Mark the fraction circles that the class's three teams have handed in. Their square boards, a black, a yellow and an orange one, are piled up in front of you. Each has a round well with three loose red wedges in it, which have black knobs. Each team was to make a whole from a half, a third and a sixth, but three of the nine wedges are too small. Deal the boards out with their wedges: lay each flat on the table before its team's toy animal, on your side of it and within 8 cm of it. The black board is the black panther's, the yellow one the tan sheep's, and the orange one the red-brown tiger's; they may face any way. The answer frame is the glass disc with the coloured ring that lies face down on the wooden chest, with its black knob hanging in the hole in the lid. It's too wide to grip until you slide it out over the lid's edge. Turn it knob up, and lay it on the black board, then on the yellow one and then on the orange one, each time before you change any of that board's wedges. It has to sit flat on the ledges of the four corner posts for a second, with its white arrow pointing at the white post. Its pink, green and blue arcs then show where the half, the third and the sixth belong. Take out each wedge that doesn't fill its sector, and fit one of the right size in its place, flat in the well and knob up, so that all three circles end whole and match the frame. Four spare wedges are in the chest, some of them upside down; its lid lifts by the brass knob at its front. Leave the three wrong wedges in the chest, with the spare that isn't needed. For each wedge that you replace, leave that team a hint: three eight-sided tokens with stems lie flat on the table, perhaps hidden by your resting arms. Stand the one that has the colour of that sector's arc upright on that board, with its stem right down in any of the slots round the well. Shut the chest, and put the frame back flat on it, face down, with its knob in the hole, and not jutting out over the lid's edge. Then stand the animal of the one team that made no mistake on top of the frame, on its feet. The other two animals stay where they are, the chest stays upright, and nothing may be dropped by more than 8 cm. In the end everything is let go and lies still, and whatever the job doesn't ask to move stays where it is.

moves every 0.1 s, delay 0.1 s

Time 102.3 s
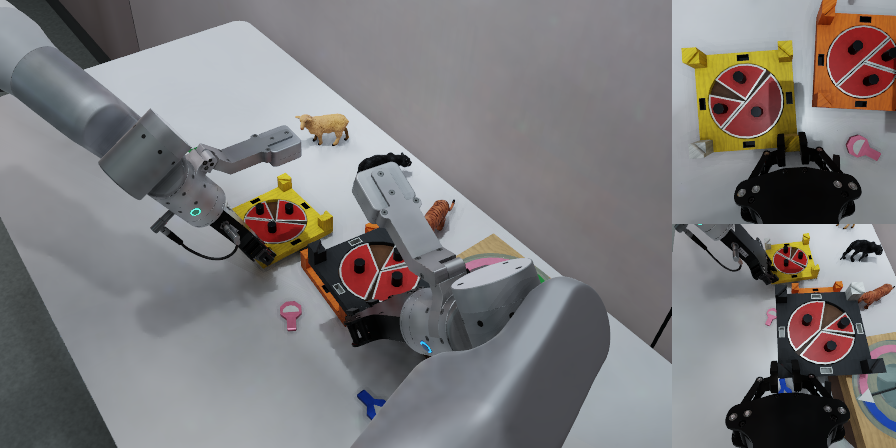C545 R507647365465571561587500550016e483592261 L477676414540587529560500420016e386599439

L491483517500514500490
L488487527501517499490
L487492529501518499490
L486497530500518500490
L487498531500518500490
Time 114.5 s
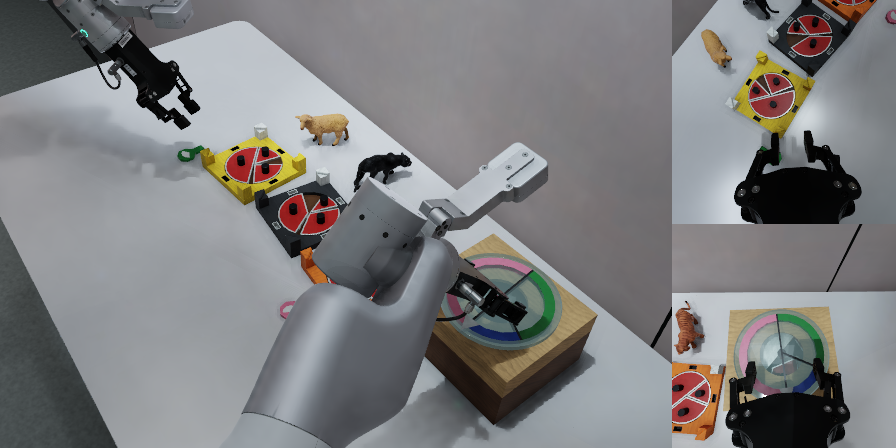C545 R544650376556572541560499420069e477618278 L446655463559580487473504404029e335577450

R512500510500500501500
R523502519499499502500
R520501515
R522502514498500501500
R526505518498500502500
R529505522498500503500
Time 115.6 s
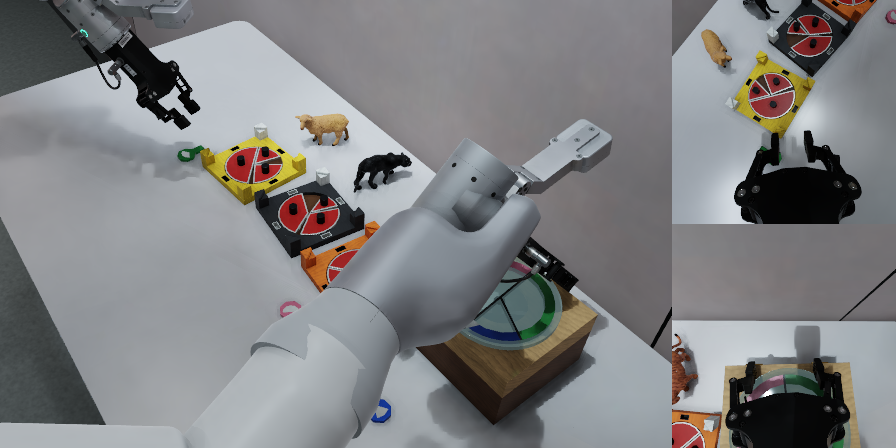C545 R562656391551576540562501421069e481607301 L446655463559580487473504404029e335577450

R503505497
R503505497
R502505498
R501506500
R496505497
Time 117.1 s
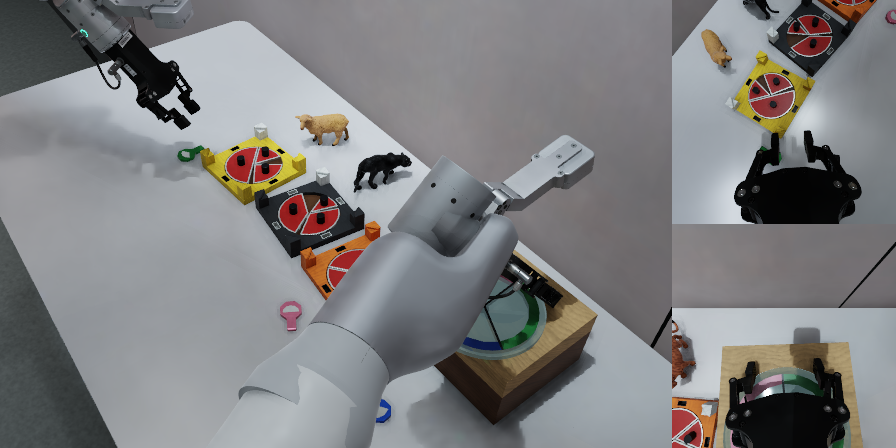C545 R557656386552576540561500421069e481611292 L446655463559580487473504404029e335577450

R475486482508500489460
R474501482506499492465
R474500483507499491484
R474498479509500488494
R475503482506500491500
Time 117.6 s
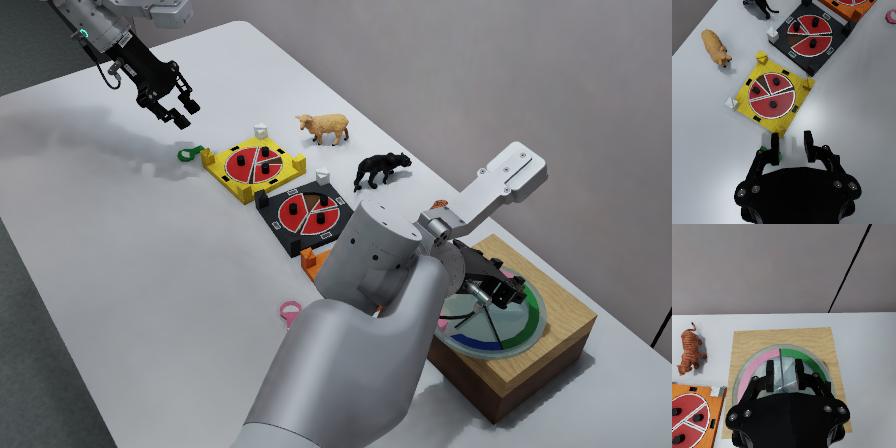C545 R547649378564559549560500420025e476617273 L446655463559580487473504404029e335577450

R475504483506500492500
R478500484507500491500
R478504483505500492500
R483503489503499495500
R486504491502499496500
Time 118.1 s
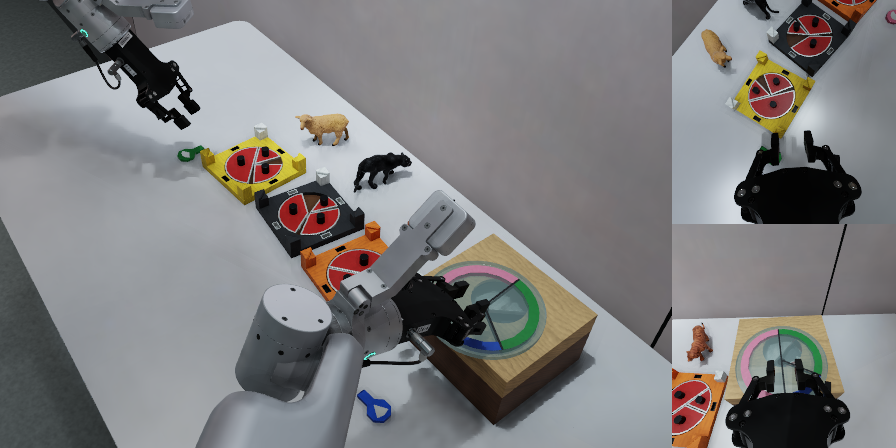C545 R536649371573542554560500420024e469620258 L446655463559580487473504404029e335577450

R489501491503500496500
R489503492502500497500
R492502493501500497500
R493501494501500497500
R493501494502500497500
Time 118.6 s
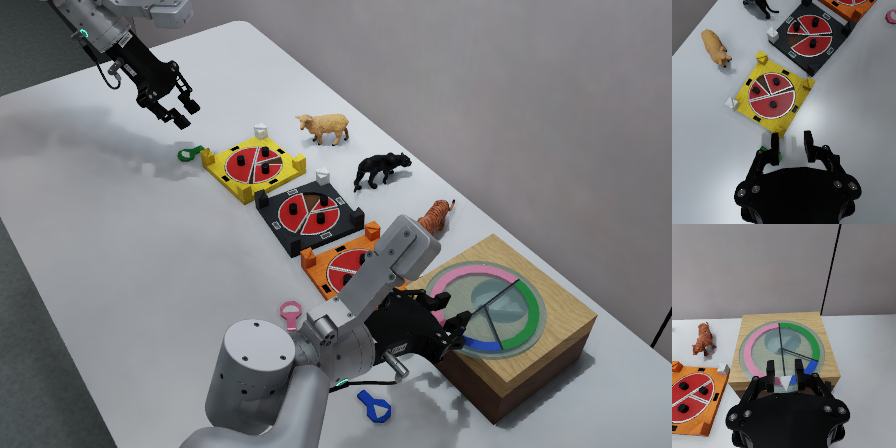C545 R532649367575535556560500420024e467620252 L446655463559580487473504404029e335577450

R493502494
R493502494501500498500
R496500496
R498502498
hold
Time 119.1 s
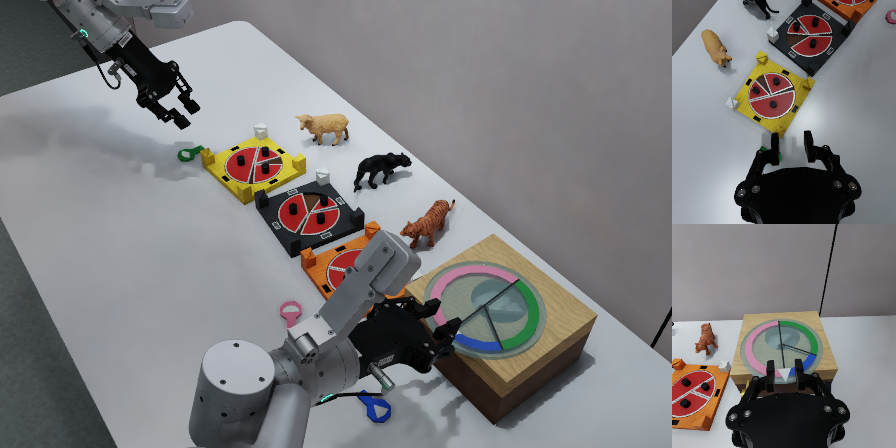C545 R529649366576531557560500420024e465620250 L446655463559580487473504404029e335577450

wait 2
R498505499506501499500
R497510498513501498500
R495518498515501500500
R495519497515502500500
R495517498515502499500
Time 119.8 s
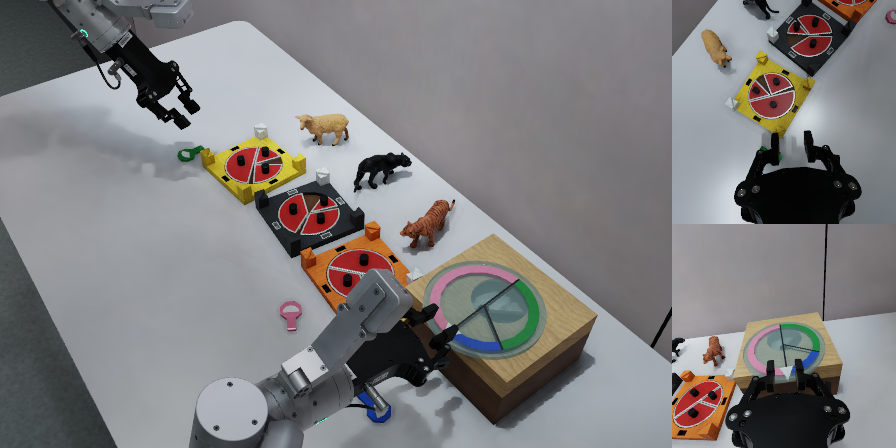C545 R528651365578518560558514420024e461623249 L446655463559580487473504404029e335577450

R495518497514502500500
R496517497515502500500
R496517498515502499500
R498513499527502514500
R499507499539500528500
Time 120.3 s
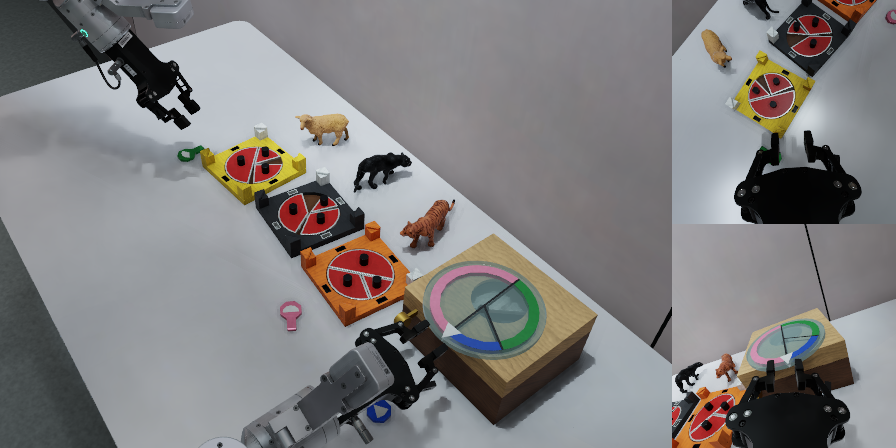C545 R526658364580500560555540427024e454632252 L446655463559580487473504404029e335577450

R501499498544501532500
R501499498543501532500e468521504
R500497499544501532500e462523507
R502498497545501533500
R502498497526501518500
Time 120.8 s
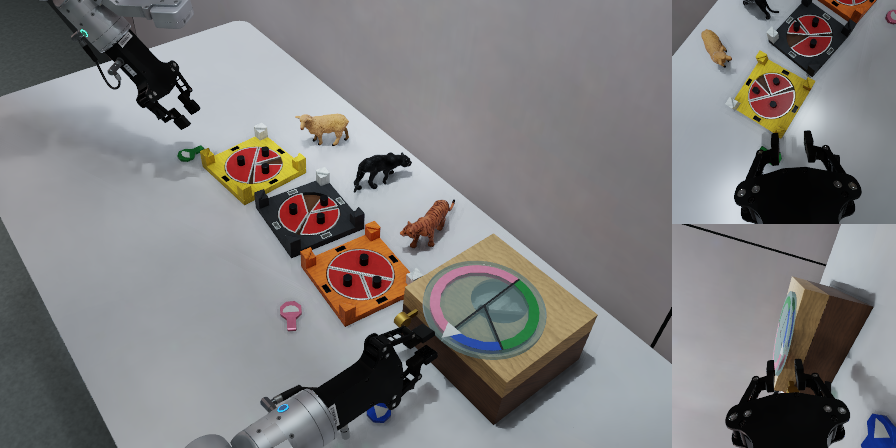C545 R526659365580501561510598486024e442640254 L446655463559580487473504404029e335577450

R502497497507502504500
R505498502
R507499506
R509499507
R507500506
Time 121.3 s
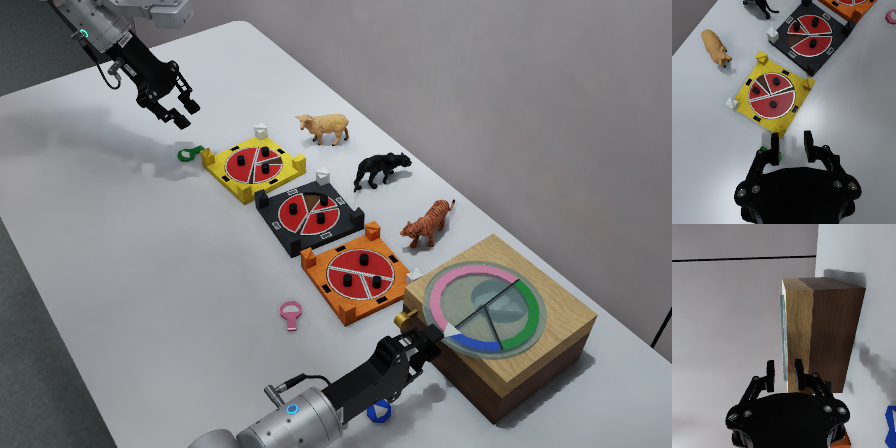C545 R528659365581500559500600500024e438643257 L446655463559580487473504404029e335577450

R506500506
R504500505
R504500505
R505500505
R504500504
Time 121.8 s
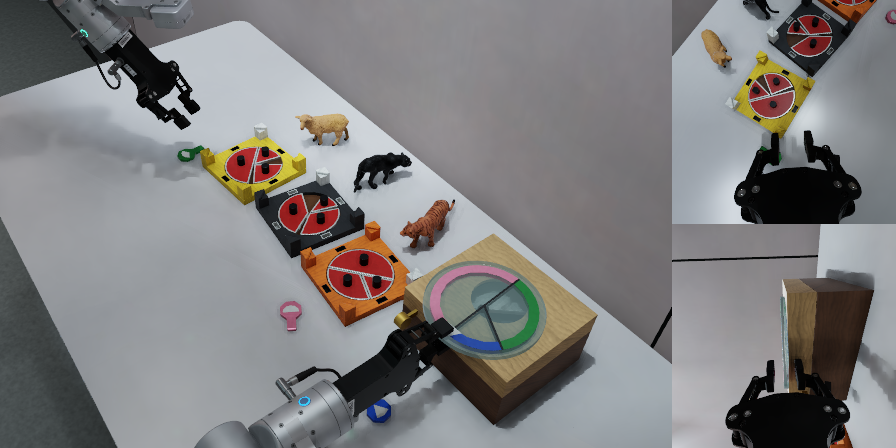C545 R531659367581500559501600500024e439643259 L446655463559580487473504404029e335577450

R502500502
hold
hold
hold
R500500501500499500475
R500500501500499500475
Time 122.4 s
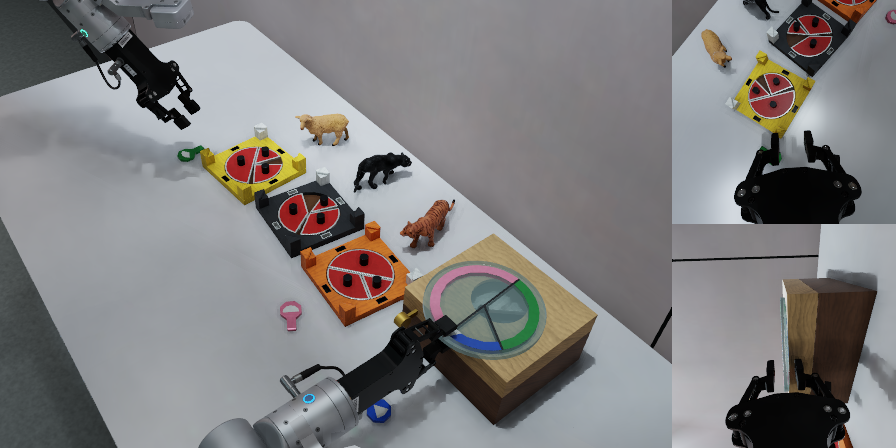C545 R531659368580500560500600500019e440643260 L446655463559580487473504404029e335577450

R501500500500500500486
R501499500500500500494
R500499500500500500494
R500499500500500500494
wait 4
R501495500
R502491501
R502485501
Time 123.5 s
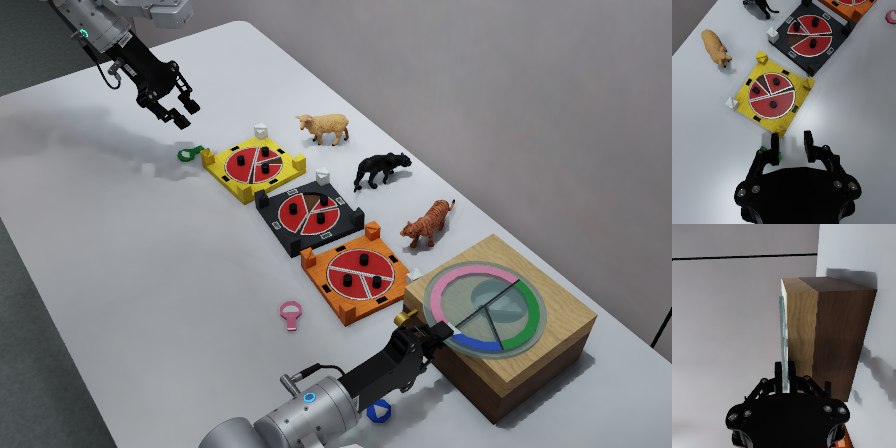C545 R531659368580501560499600499007e440643260 L446655463559580487473504404029e335577450

R501480501
R496471501
R490464501
R489465502
R482471503
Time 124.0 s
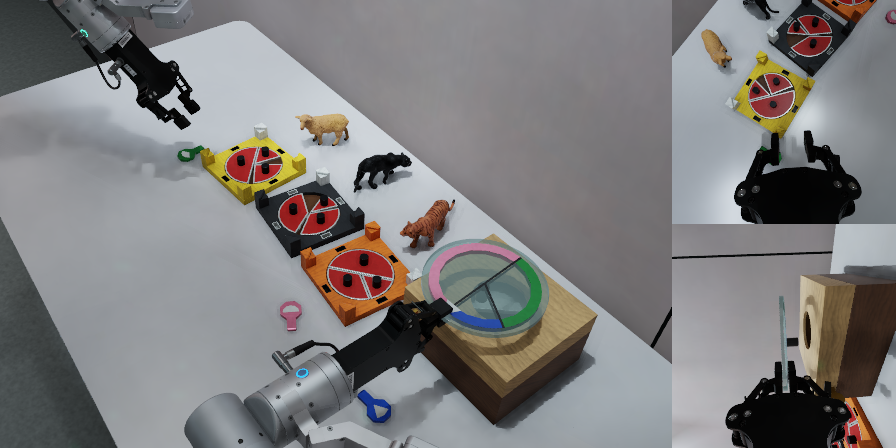C545 R529648368580501560499600499007e442641257 L446655463559580487473504404029e335577450

R476473504
R474477506
R485486504483499486494e511492494
R495495502464500472494e528482491
R500497501458500468494
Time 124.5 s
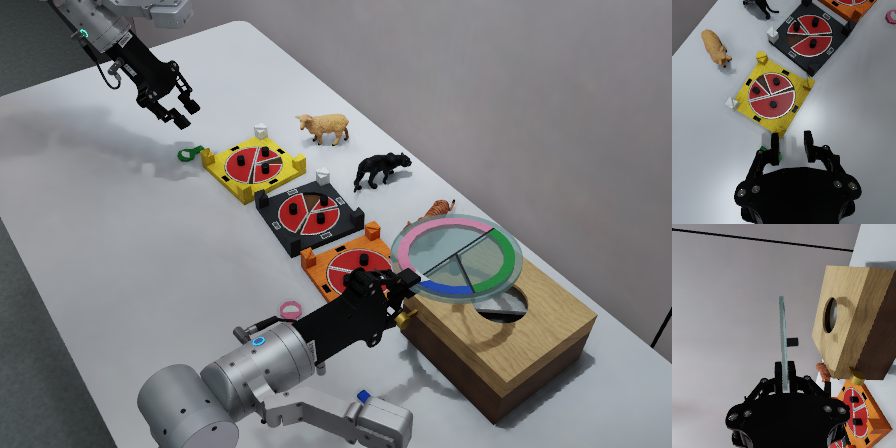C545 R521639369580501559513597481007e445638255 L446655463559580487473504404029e335577450

R500498502458499468494
R500498502458499468494
R500499502458499468494
R500499501457500468494
R501498500457500468494
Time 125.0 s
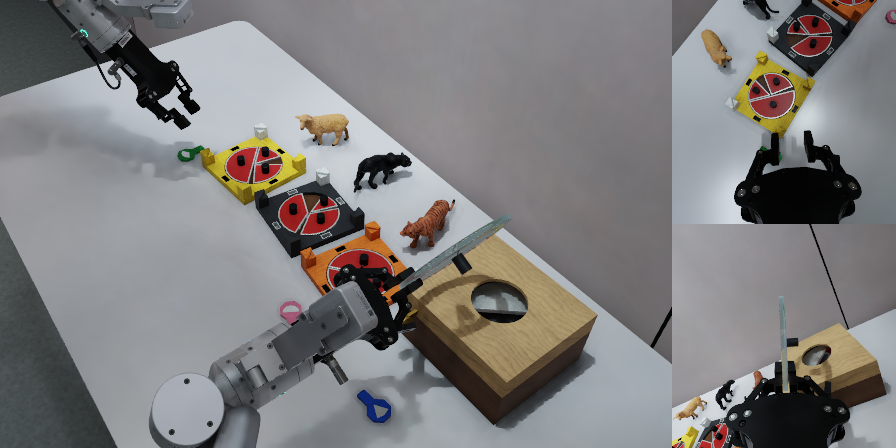C545 R521639370580500560556536425007e459628252 L446655463559580487473504404029e335577450

R501497501458499468494e511489500
R501496501458499468494e510490501
R500498500458501468494
R500496500459500468494
R500496501459499468494
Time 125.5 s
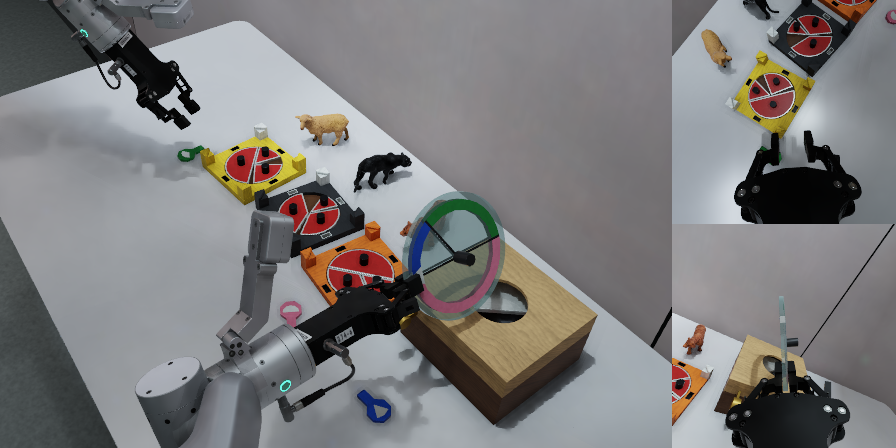C545 R521639369580501560549442435007e466621252 L446655463559580487473504404029e335577450

R501497501458500468494
R500497502458500467494
R500496502458499467494
R493499502476492480494
R486500504494484494494e501482484
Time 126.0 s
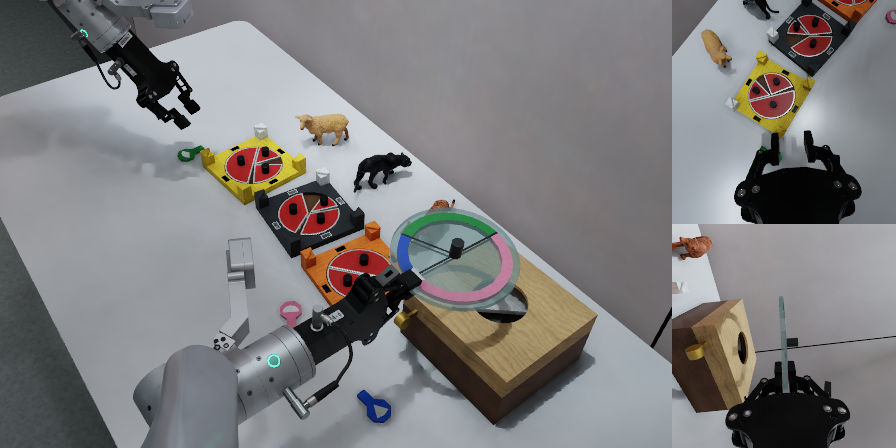C545 R520639370579501562503400498007e474611255 L446655463559580487473504404029e335577450

R482504504500481499494e495486479
R483506502500482499494
R484507502500482499494
R486506502500482499494
R486505502500483499494 L505498486499506499500
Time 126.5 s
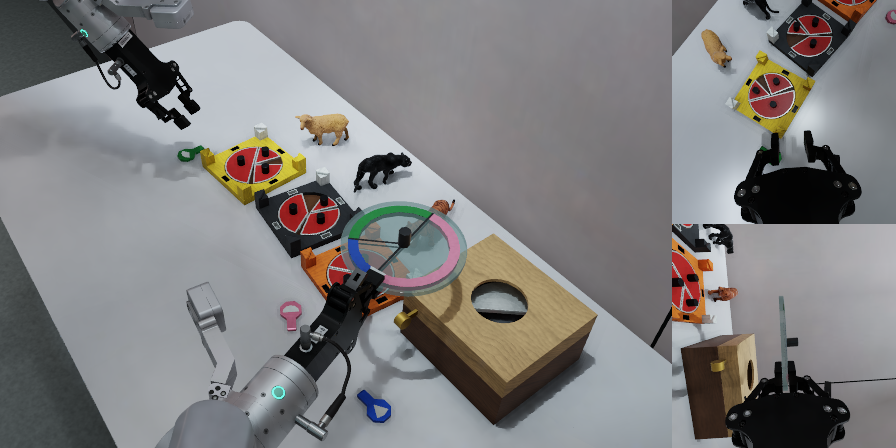C545 R510642372553500584501400500007e473603247 L446655463559580487473504404029e335577450

R487505502500484499494 L509496471498512499500
R493503501500489499494 L509497474499510500500
R495502501500490498494 L509496474499510500500
R491502502500488498494 L510495469499513499500
R491503502500489499494 L511495467499514499500
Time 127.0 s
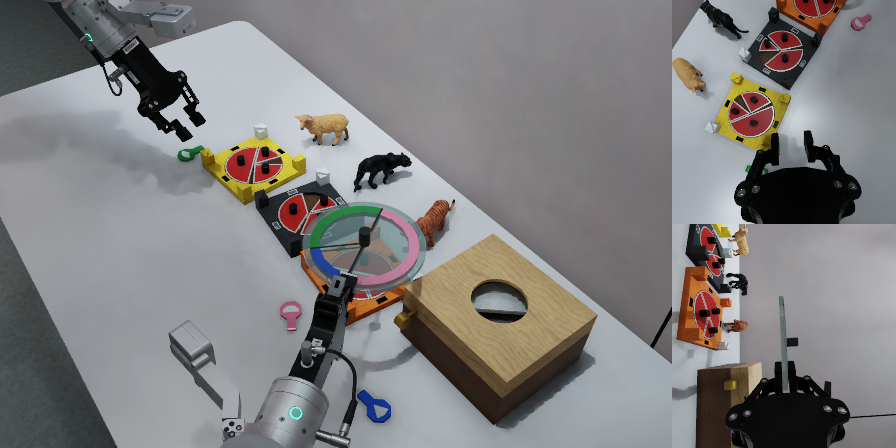C545 R503645374530501595500400501007e473600245 L450653451557579476458502409029e339576450

R492503501501489499494 L511496467498514499500
R490503502501487499494 L512495465498515499500
R490503503500488500494 L511496468499513499500
R491503504500488500494 L511496468499513499500
R489503504501487499494 L511496466498514500500
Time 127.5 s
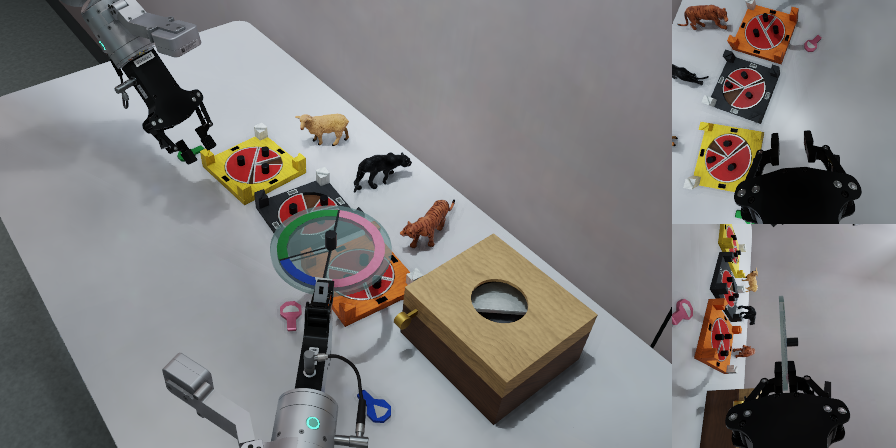C545 R497647374508501600501400501007e474599247 L455651435551577460437501422029e347575451

R491503503501488499494 L511496468498513500500e521505500
R491503503501488499494 L512496468499513499500e522506500
R490503504501487499494 L512497465498514499500
R490503504501488500494 L511497467498514500500
R491503504500488500494 L511496468499514500500
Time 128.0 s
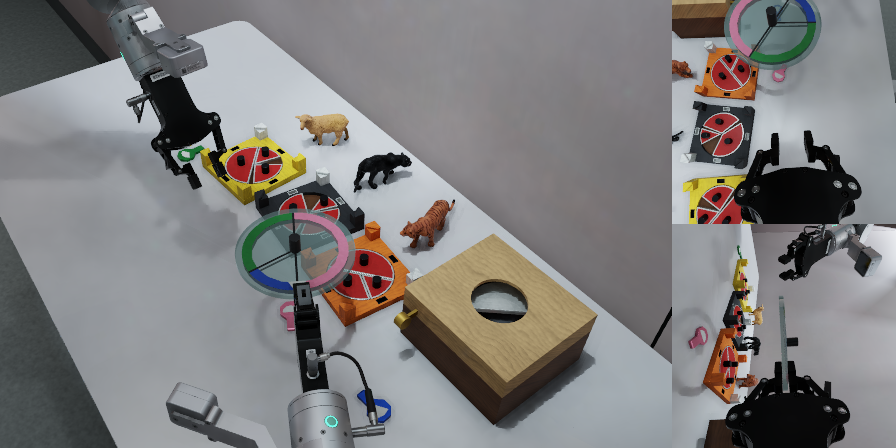C545 R490650375484501599500400501007e477601252 L461648418540574447421499439029e358576451

R489503504500487500494 L511496466499514499500
R491502504501488500494e504509515 L511496467498513499500
R491503504501489500494e503510516 L511497468498513499500
R492502504501490500494 L511497470499513499500
R492502504501490500494 L509497472499512500500
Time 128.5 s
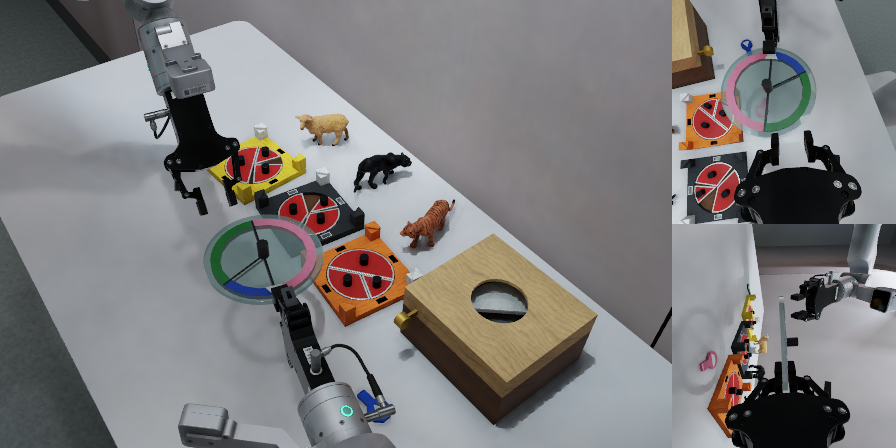C545 R484652376463501593500400501007e479604259 L466645402528572437409500459029e371576448

R495500504501493500494 L507498480499508500500
R496501503501494500494 L506499484499506500500
R495500502501493500494 L504499486499506500500
R496500503501494500494 L504499487499505500500
R497500503501496500494 L504499489500504500500
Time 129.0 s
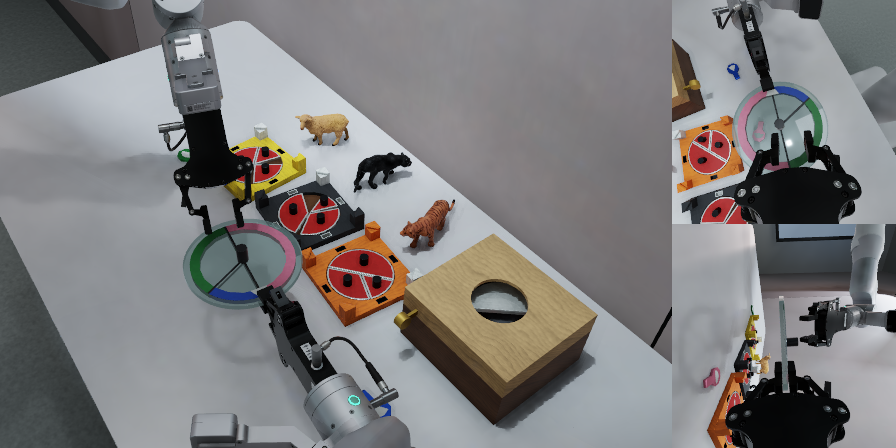C545 R480653377450501587500400501007e480606266 L469644393519571433404499472029e380576445

R497500503500497500494 L503500491500503500500
R497500503500497500494 L502499492499503499500
R498499502501496500494 L502500493499503500500
R497499502501496500494 L502500492500503500500
R499499503 L502500493
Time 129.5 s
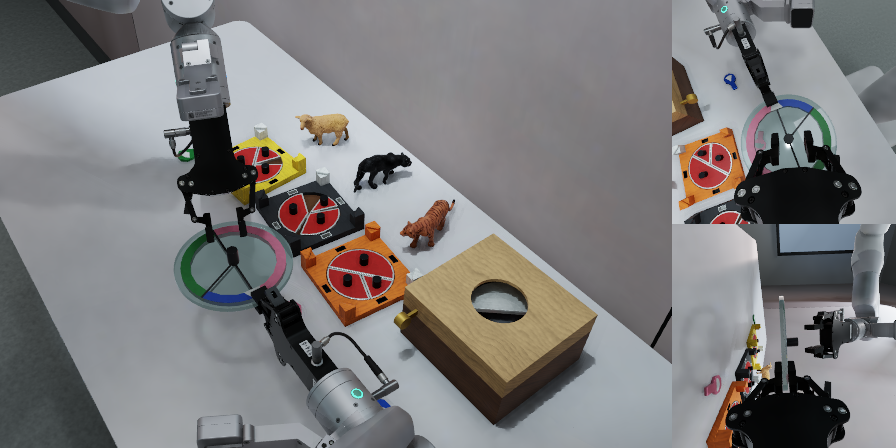C545 R478654377444501583500400501007e481607269 L470644389516571431403500477029e383577444

R500498502 L501500497
R500498501 Le503496498
R500498501 Le503496498
R500498502
R500498502
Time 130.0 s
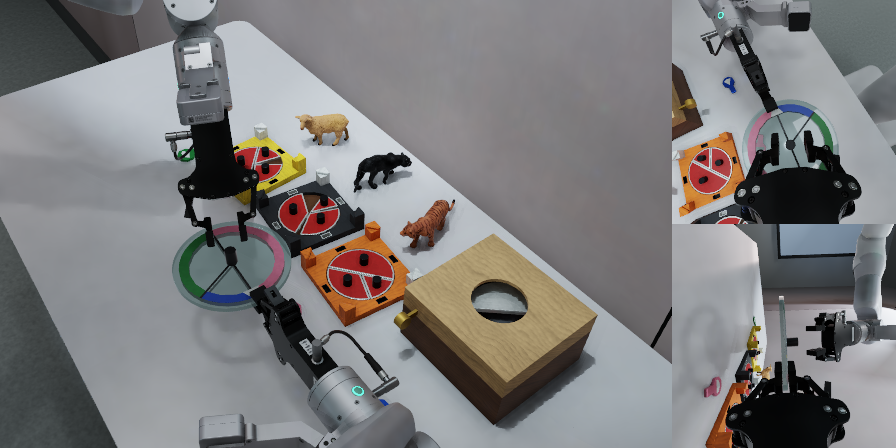C545 R478654377443501582499400501007e481607270 L470644388515571431402500479029e384576443

R500498501
hold
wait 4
L500506500500501500500
L500512499
L499515499
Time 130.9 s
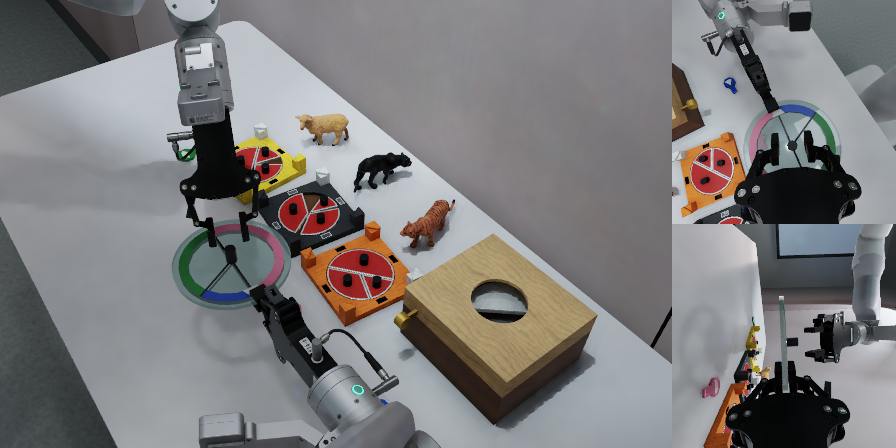C545 R478654378443501582500400500007e481607270 L471645388515571431402501479029e385576443

L499513499
L499508500
L499508500
L499508500
L499510500499501500500
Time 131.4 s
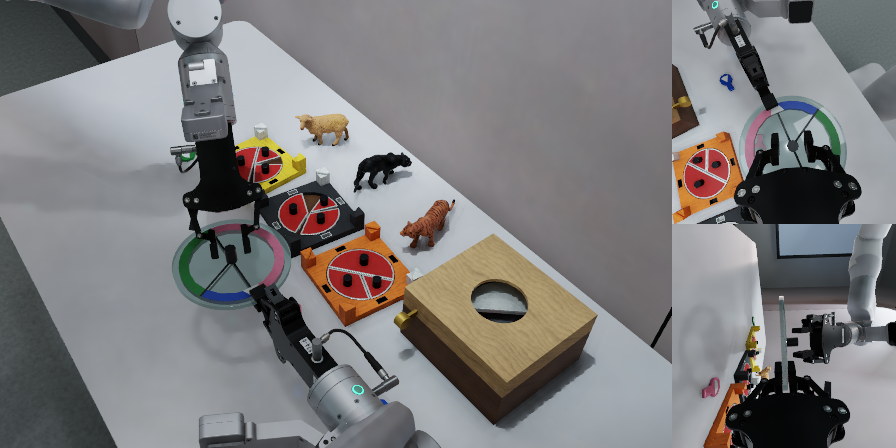C545 R478654378443501582500400500007e481607270 L471649388515571431402500479029e386578442

L499509500
L499508500e504497498
L499505499e503495498
hold
hold
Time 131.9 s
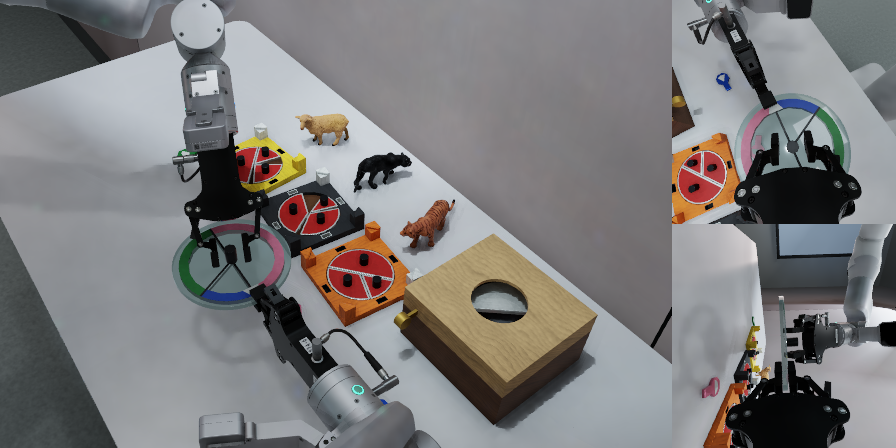C545 R478654378443501582499400500007e481607270 L471652388514570430402500480029e387578442

hold
L499501501500500501471
L499501501500500501471
L499500500500500500481
L500500500500500500487
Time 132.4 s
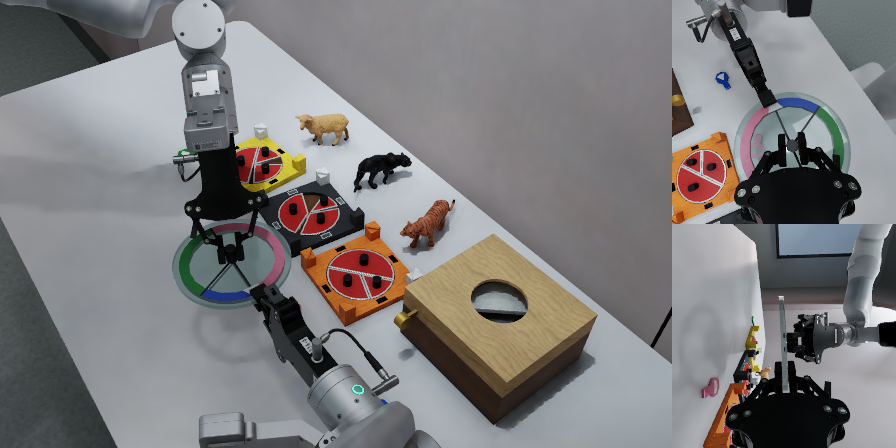C545 R478654378443500582500400500007e481607270 L470652388514570430402500480014e387578442

L500500500500500500487
L500500500500500500487
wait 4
R500501500500499500516
R500501500500499500516
R500501501500500500513
R500503500
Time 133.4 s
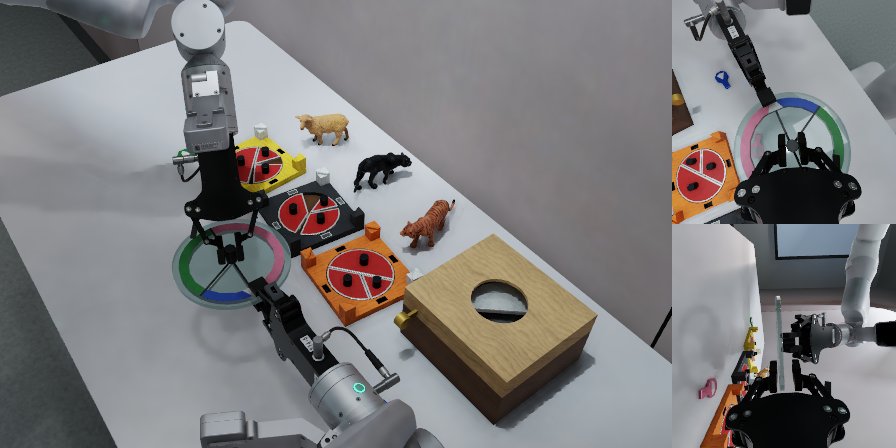C545 R478653378443500582500400499019e481607271 L470652388514570430402500480014e387578442

R500503499
R499503499
R500502499
hold
hold
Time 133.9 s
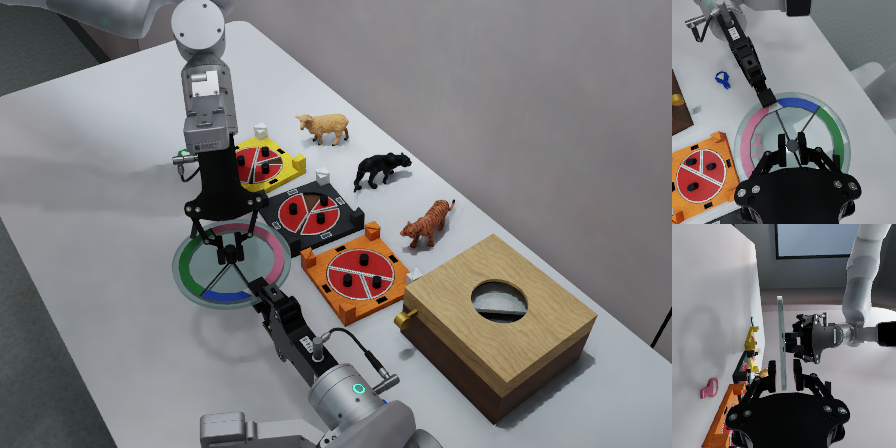C545 R478654378443500582500400500021e481607271 L470652388514570430402500480014e387578442

R504501494
R508500488
R513501482
R516500480
R519499482495507500500 L503501506500491500490
R520497485491513499500 L506502512500483500490
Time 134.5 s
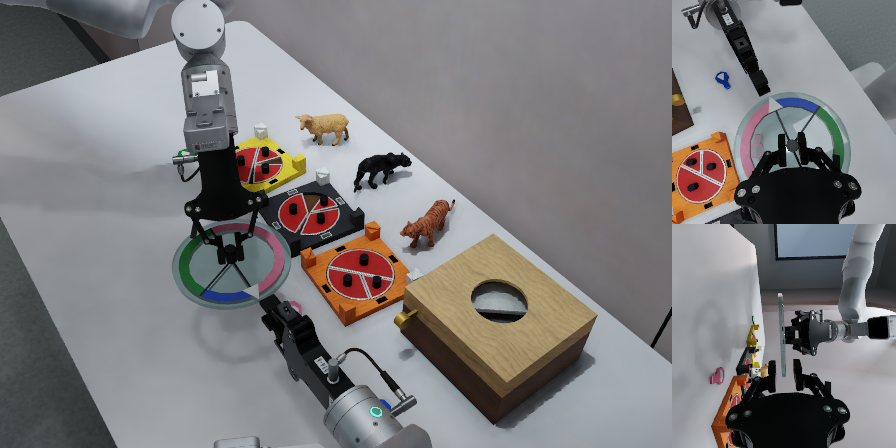C545 R483654371444501583500400501021e481605267 L471652388516570431403500478014e386578442

R518494485490515499500 L505503516500481500490
R516492487490514500500 L505502515500481500490
R516492486490514500500 L505502515500480501490
R516492487491514499500 L505502514500481500490
R516493486491515499500 L505502514500481500490
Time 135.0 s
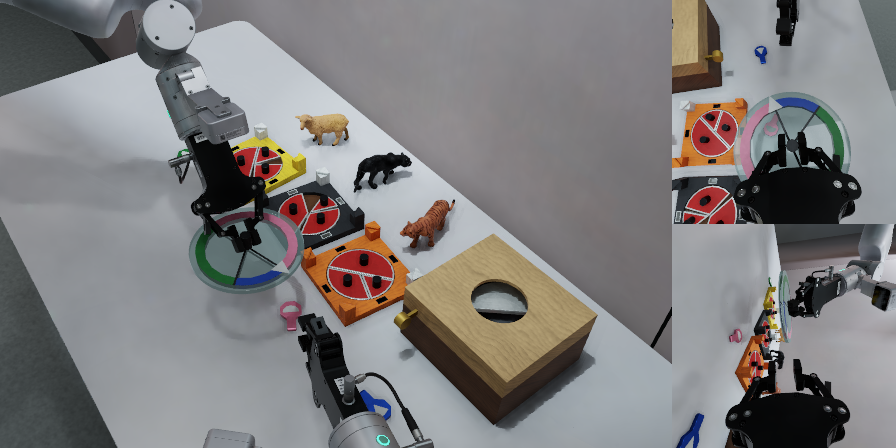C545 R493653364468518593502402520021e477596250 L475654396539570441416500445014e376578447

R516494486490515500500 L504503514500481500490
R515494486490514500500 L504504513500481500490
R515493487490514500500 L504504513499481500490
R516493487490514500500 L504503513499481501490
R516492487490514499500 L504503513500481501490
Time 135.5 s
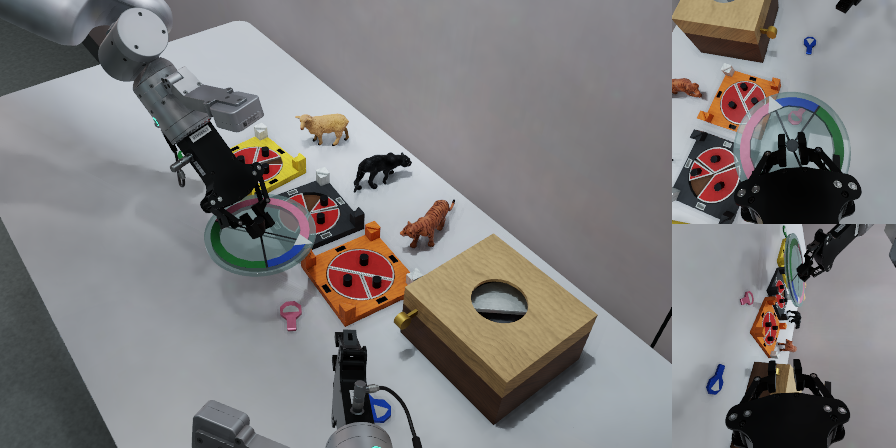C545 R503652357494536593510408537021e470588238 L479656405558570458442500419014e368581449

R517492487490515499500 L505503512500481500490
R517492487491515499500 L505504512500481500490
R516492488491514499500 L504505512500481500490
R516492488490514500500 L505504511499481500490e498516499
R516491488490514500500 L505504511499481500490e500517498
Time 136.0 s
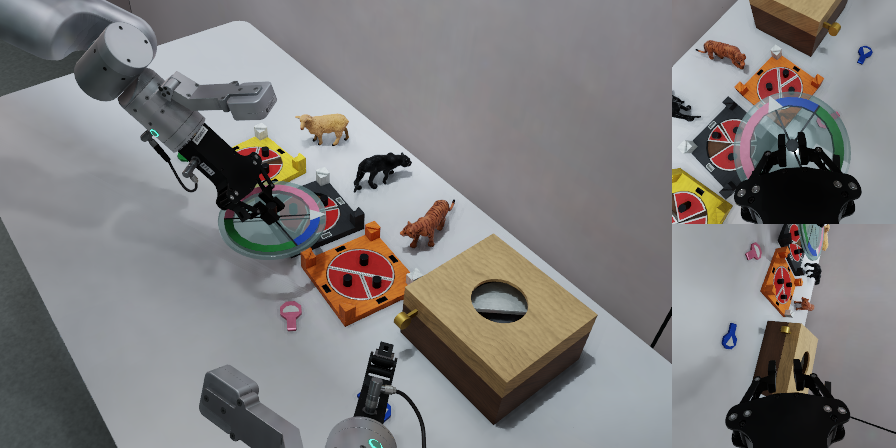C545 R512650349519554582521416550021e464583231 L482657413569571482475500403014e366585450

R517491488491515499500 L505504511499481500490
R517492488491515499500 L505504510500482500490
R516492488491514499500 L506504510500482500490
R517492488490514499500 L507504510500482500490
R516492489490514500500 L507504510500482500490
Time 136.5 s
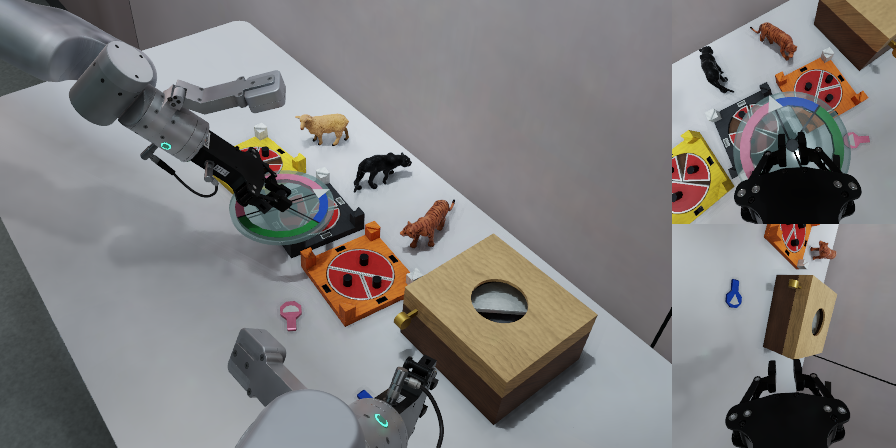C545 R522648341540567562536426557021e463581230 L485659422570571508511500401014e368591448

R508493497506524513500 L508503512500481500490
R501495502521534525500 L508503512500481500490
R499499501524538529500 L508503511500481500490e518517489
R500499500524538529500 L508504511500481500490e519517488
R499499501525538528500 L508506511499481500490
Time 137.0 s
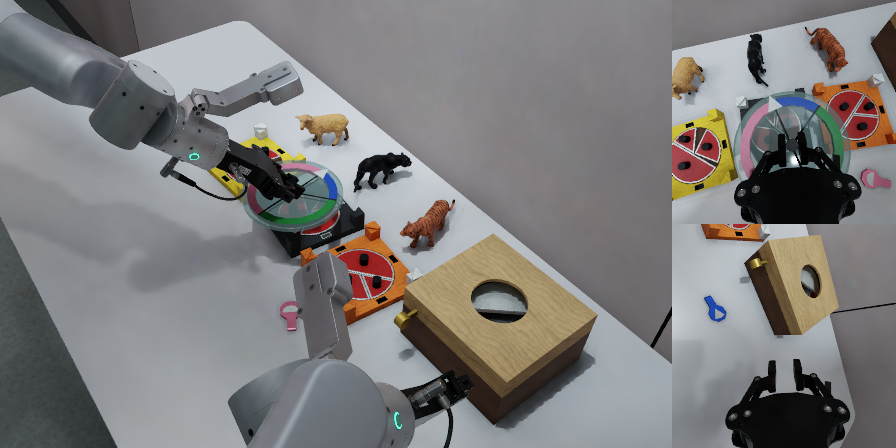C545 R525646339545571554581442509021e465582231 L488661430563571533546500411014e377597444

R500499500525539529500 L507506512500481500490
R500500500525540531500 L508505512500481499490
R501500499526541531500 L508506510500482500490
R501500499517527520500 L506504506500489500490
R501500498507512508500 L505505503500493500490
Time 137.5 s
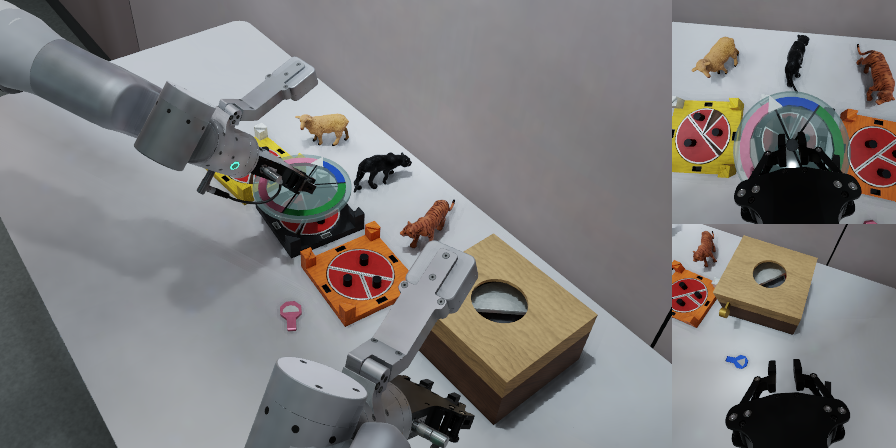C545 R525646340545571554580494440021e465583232 L490664437549571551572500431014e387602437

R501499500501503501500 L504506505500493500490e513496493
L504507505500493500490e514494493
L505503505502494499490
R499499502 L504501504502495499490
R499499501 L502503501
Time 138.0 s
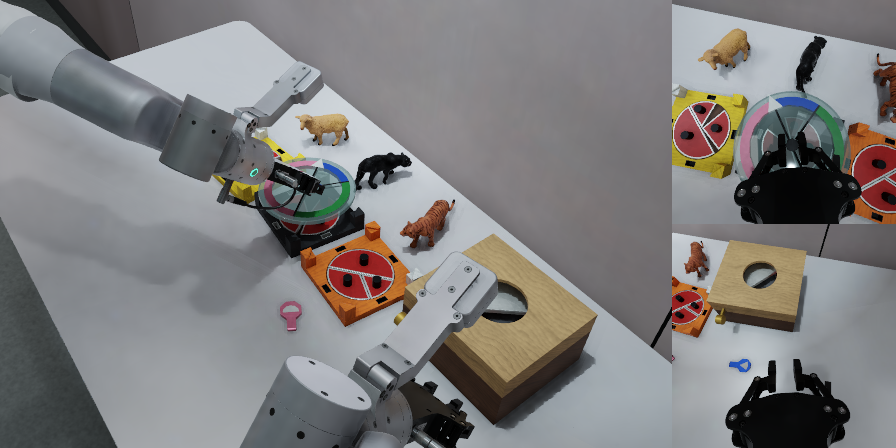C545 R525647339546571553576499435021e465583232 L491667439542571556581499441014e393602433

L500505500e504493499
L501505500e504491500
L503501501
L504498501
L503499500
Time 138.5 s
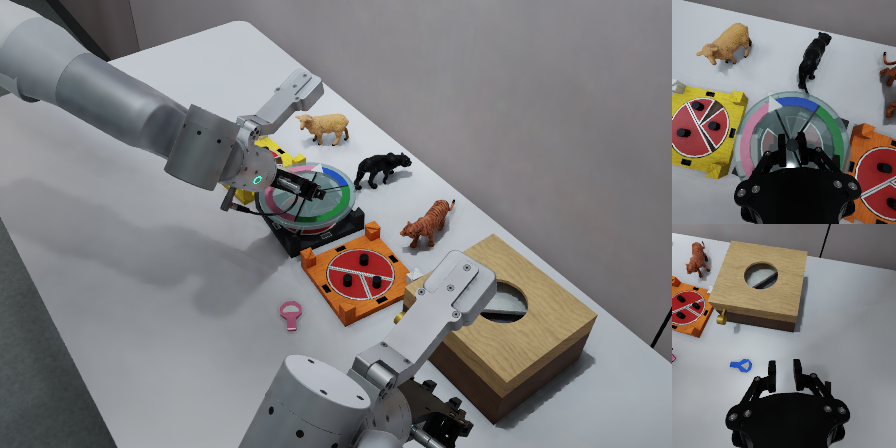C545 R525646339546571554576499435021e465583232 L491669439541571557582500442014e394601433

L502498500
L502498500
L502498500
L502498500
L501498500
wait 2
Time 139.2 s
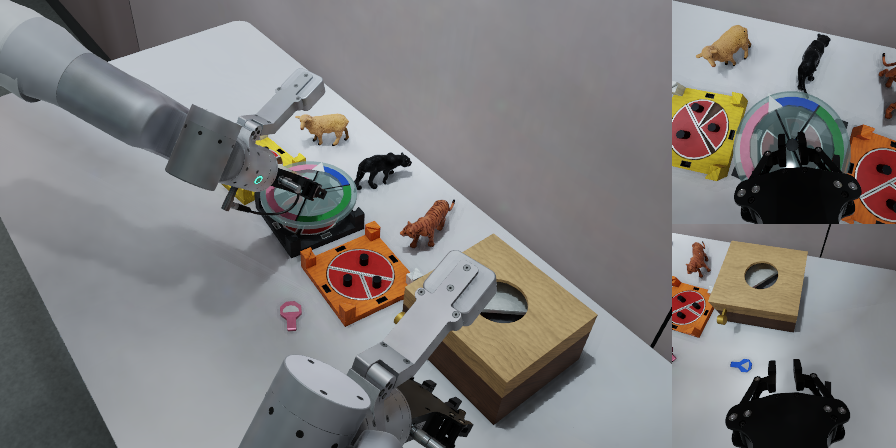C545 R525646339546571554576499435021e465583232 L492669440541571557581500442014e395601432

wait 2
L499504498
L499506498
L498508497499501501490
L498508498
L498507500e503493500
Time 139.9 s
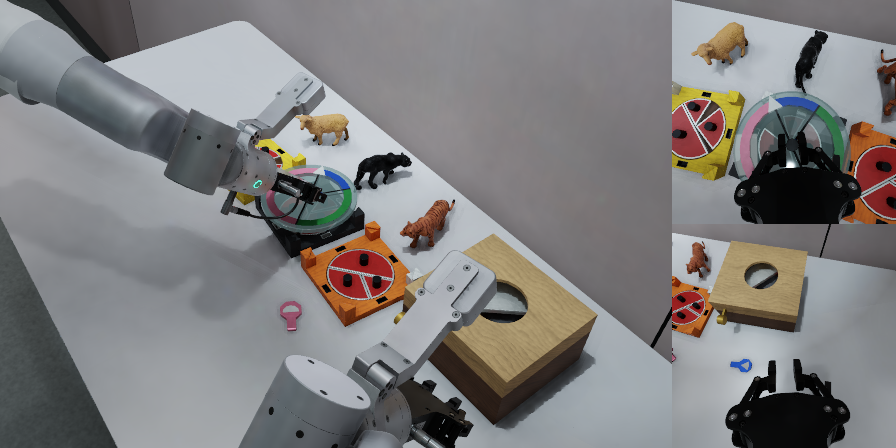C545 R525646339546571554576499435021e465583232 L492670439542571557581500441014e395601432

L499507500e505491499
L501502502
L501503501
L500504501
L499503500
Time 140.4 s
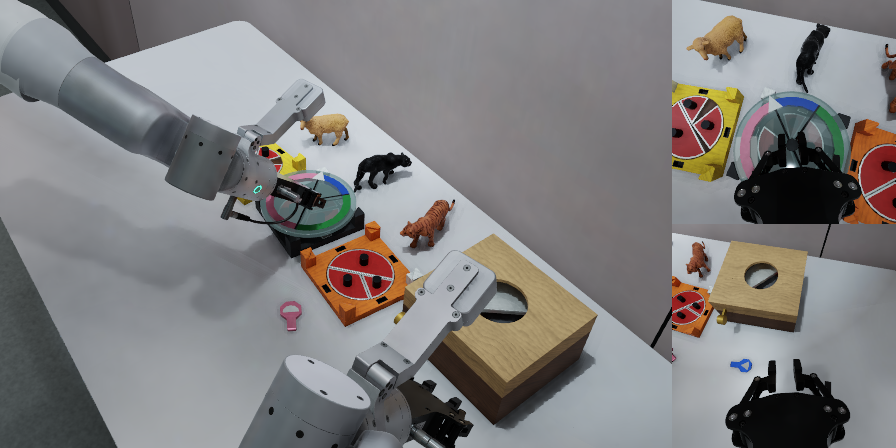C545 R525646339546571554576499435021e465583232 L492672439542571557581500441014e396599432

L499503500e502496500
L499502500e502496500
hold
hold
hold
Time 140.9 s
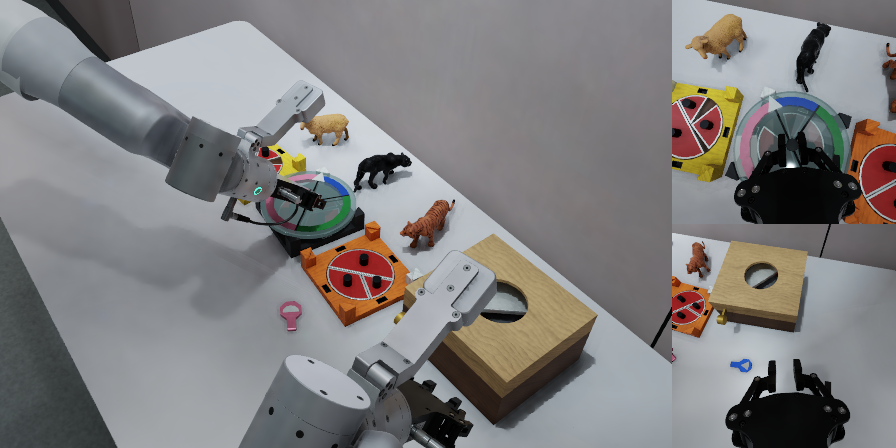C545 R525646339546571554576499435021e465583232 L491673439542571557581500441014e396598432

hold
L499501501
hold
hold
L500501501500499500514
L500501501500499500509
L499500500500499500507
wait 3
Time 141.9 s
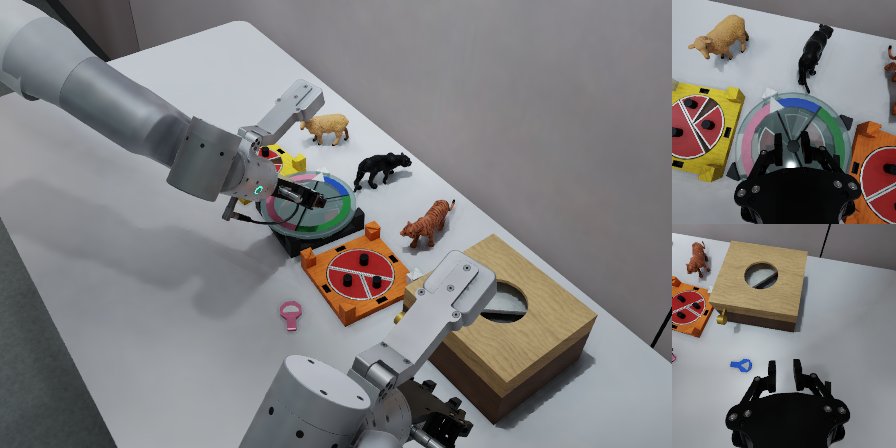C545 R525646339546571554576499435021e465583232 L491673439541571557581500442022e397598432

L500499499
L500497499
L500497499
L501497500e502493501
L501498501e502493501
L502497502
L502497501
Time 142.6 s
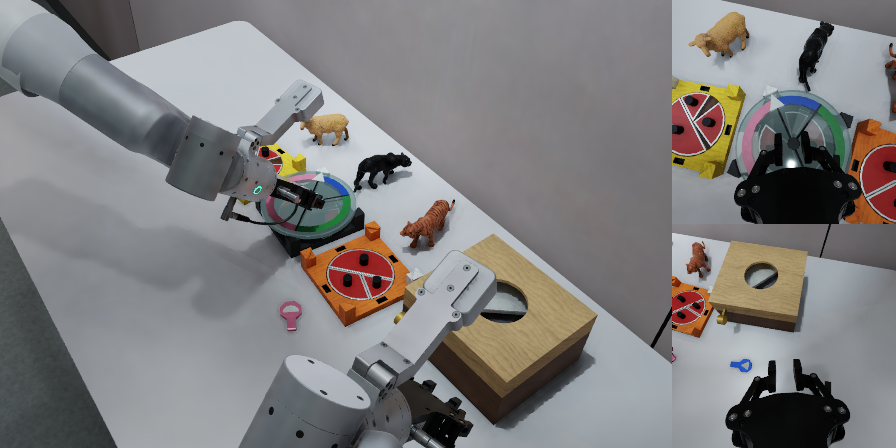C545 R525646339546571554576499435021e465583232 L491673439540572557582500442022e397597432

L502498501
L501498501
L501498501
hold
hold
hold
